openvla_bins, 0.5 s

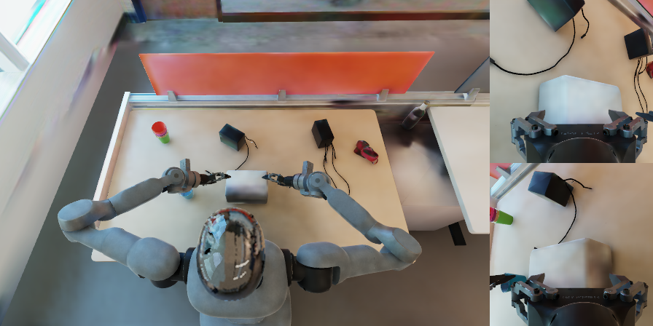R 122 85 1308, -59 2 81, 77 32 55, 102. L -105 80 1318, 64 4 77, 75 -28 -60, 102. Camera 1366, -2 -46 -89

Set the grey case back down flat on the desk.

140 120 113 129 128 128 255 115 120 113 129 128 128 255
